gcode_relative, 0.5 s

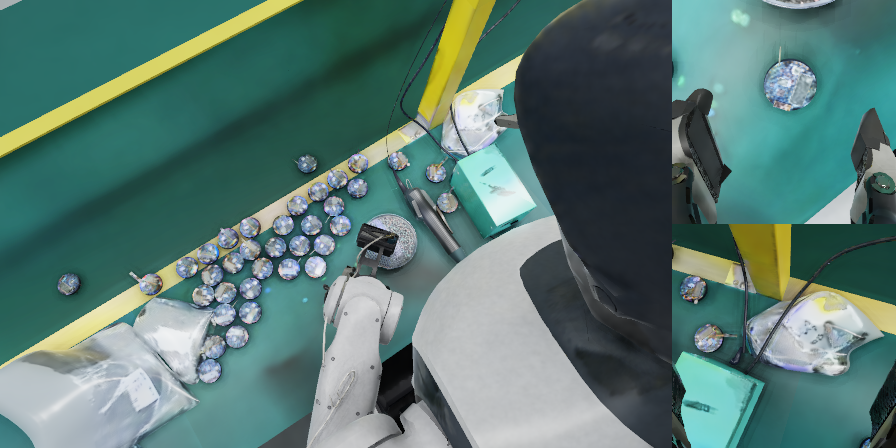R 350 -342 212, 76 22 -61, 29 -96 2, 121. L 213 67 74, 20 -24 -95, -79 -62 -1, 79. Camera 102 214 1019, 26 -17 -95, -54 -84 0

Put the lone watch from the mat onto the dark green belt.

T2 G91 G1 X1.2 Y-0.8 Z-18.1 A0.0 B-0.1 C-0.1 S77.6
